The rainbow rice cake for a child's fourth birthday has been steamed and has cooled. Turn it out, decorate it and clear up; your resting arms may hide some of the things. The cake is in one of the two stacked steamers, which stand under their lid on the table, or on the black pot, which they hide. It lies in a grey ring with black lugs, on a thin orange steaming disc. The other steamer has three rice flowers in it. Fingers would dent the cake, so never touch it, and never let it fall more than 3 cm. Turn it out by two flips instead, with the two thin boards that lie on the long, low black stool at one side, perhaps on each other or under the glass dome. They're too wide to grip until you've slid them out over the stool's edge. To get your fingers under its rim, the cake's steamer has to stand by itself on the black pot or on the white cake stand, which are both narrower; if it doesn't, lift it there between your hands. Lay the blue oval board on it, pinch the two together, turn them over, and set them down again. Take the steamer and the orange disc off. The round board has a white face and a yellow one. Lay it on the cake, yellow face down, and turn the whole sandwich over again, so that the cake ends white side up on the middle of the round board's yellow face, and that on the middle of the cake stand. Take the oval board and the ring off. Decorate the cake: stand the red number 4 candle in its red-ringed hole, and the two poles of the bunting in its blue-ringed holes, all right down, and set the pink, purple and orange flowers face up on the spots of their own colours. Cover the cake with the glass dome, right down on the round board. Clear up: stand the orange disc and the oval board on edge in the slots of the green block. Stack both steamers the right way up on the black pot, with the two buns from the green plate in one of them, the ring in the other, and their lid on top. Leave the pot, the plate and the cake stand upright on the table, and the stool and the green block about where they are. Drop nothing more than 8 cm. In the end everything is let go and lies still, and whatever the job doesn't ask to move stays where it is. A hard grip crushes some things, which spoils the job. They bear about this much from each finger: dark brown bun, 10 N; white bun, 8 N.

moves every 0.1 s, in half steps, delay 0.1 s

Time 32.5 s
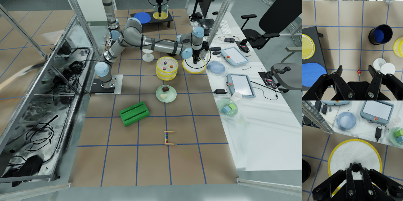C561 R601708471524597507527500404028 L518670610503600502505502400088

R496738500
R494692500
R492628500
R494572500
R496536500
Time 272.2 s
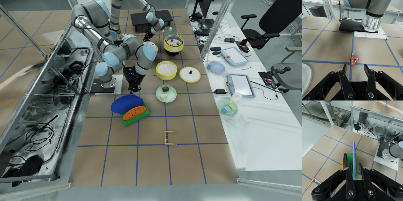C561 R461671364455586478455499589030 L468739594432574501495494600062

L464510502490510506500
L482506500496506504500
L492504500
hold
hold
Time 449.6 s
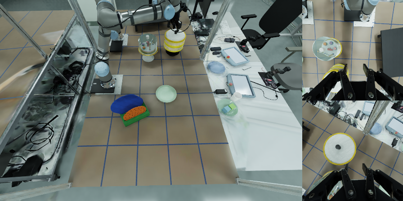C561 R553661525523596514553500415054 L494644595499600500494500600057

hold
hold
hold
hold
hold
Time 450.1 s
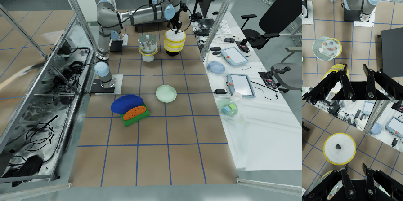C561 R553661525523596514553500415054 L494644595499600500494500600057

done
